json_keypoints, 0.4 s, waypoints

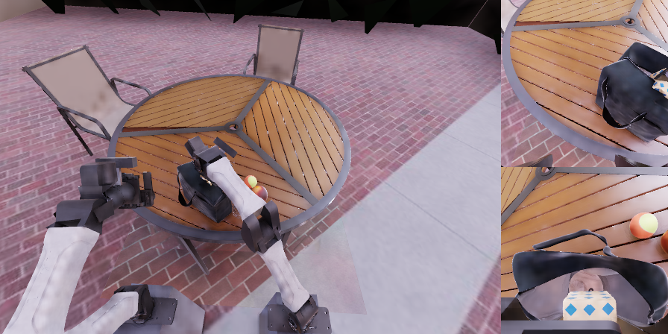R 446 98 218, 61 -2 -79, -46 -82 -34, 55. L 276 279 307, 76 7 -65, 10 -100 0, 74. Camera -56 -70 883, 65 0 -76, 5 -100 3
{"right": {"points": [372.0, 100.0, 312.2, 463.0, 128.7, 230.3, 428.3, 66.8, 204.8]}, "left": {"points": [185.5, 270.8, 384.7, 280.6, 232.7, 306.6, 271.7, 326.2, 306.5]}}

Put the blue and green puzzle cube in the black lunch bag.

{"right": {"points": [385.0, 122.9, 223.4, 462.5, 121.4, 130.2, 444.8, 93.4, 122.2]}, "left": {"points": [185.5, 270.7, 384.7, 280.7, 232.6, 306.8, 271.7, 326.2, 306.7]}}
